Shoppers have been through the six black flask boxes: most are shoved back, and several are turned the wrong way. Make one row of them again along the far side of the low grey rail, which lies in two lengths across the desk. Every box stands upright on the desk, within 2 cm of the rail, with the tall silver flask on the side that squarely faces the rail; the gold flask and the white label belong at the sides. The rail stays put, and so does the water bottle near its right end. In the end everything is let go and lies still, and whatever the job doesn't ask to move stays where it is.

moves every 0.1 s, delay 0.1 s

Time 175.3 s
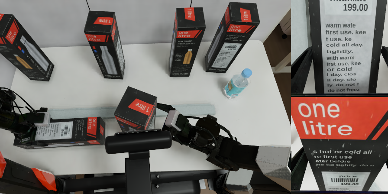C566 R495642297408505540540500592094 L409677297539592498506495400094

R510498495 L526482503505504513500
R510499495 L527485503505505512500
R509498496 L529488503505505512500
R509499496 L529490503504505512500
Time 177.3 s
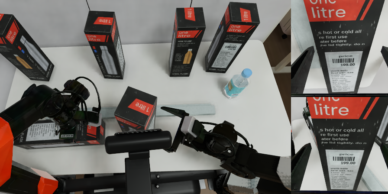C566 R504641293408505540540500592094 L434672297495600498504498400094

L503499504
L502500503
hold
hold
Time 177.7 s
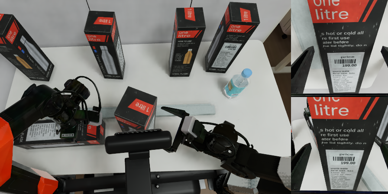C566 R504641293408504540540500592094 L435672298496600500504500400094

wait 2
L501504500501499501500
L503508500501498502500
L502511499
L500512499
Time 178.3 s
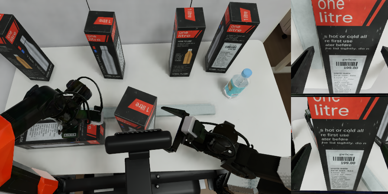C566 R504641293408504540540500592094 L436674299495600502506502400094

L499512499
L498511499
L498512500
L498512500
